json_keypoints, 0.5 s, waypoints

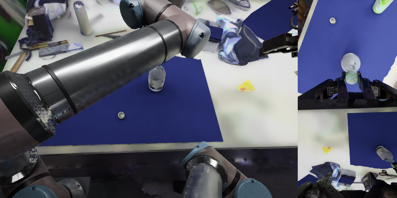R 368 -369 419, 46 0 -89, 3 100 1, 87. L 521 -79 230, 0 0 -100, 94 34 0, 30. Camera 69 -2 745, 45 -3 -89, -3 -100 2
{"right": {"points": [312.0, -368.7, 525.5, 366.0, -422.5, 418.4, 369.2, -315.4, 419.8]}, "left": {"points": [520.8, -79.1, 350.1, 544.5, -70.4, 230.1, 497.2, -87.4, 230.0]}}

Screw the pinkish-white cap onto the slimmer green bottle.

{"right": {"points": [369.1, -373.2, 493.4, 405.0, -398.7, 369.6, 420.2, -296.9, 399.4]}, "left": {"points": [521.1, -79.0, 349.5, 539.0, -72.3, 229.5, 503.3, -85.3, 229.5]}}
